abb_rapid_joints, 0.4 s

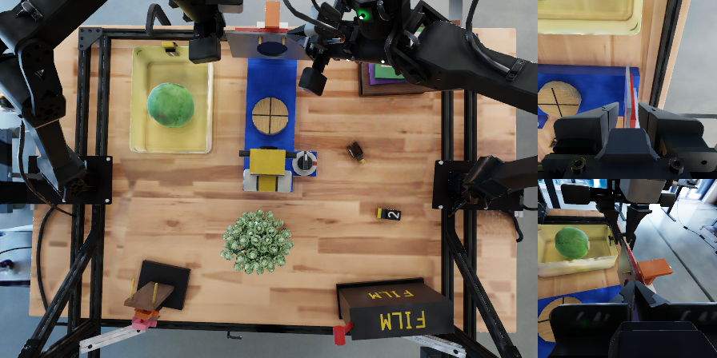R joints -34 96 72 -8 -8 -18, 264 -36 216, 36 77 -53, 93 -30 19, 0. L joints 43 124 125 -80 8 41, 296 104 173, 2 -24 -97, 100 3 2, 19. Camera -14 -5 737, 3 2 -100, 2 -100 -2
T_ROB_R: MoveAbsJ [-34.4,96.0,72.2,-8.4,-7.9,-18.4], vmax, fine, tool0;
T_ROB_R: g_MoveTo 0.0;
T_ROB_L: MoveAbsJ [43.0,123.9,125.5,-79.5,8.5,40.7], vmax, fine, tool0;
T_ROB_L: g_MoveTo 18.9;

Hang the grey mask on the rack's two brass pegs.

T_ROB_L: MoveAbsJ [43.2,124.7,124.8,-78.7,8.8,41.9], vmax, fine, tool0;
T_ROB_L: g_MoveTo 17.6;
